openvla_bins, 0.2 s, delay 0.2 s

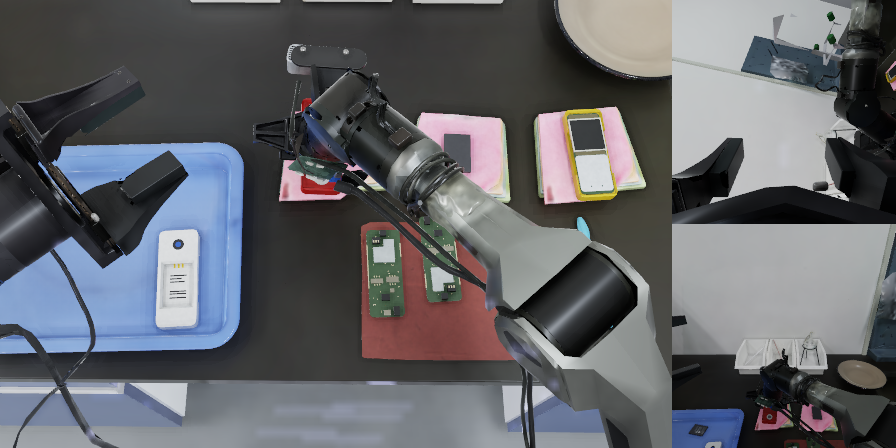R -17 -94 863, -12 2 99, -99 -3 -12, 48. L -131 -61 495, 76 -60 25, 14 53 84, 71. Camera 854, -1 -38 -93

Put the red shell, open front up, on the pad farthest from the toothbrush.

129 132 137 125 131 125 10 128 128 128 128 128 128 219
